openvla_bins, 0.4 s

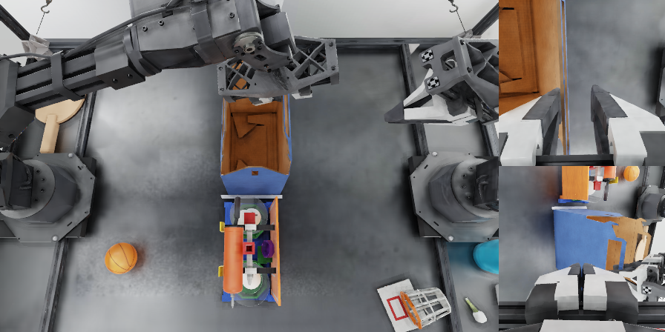R 192 -65 385, -58 23 78, -82 -14 -56, 0. L 63 -113 458, 32 8 94, 95 -9 -31, 22. Camera 688, -1 -29 -96

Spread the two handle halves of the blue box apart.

128 128 128 128 128 128 0 128 127 127 127 128 128 81
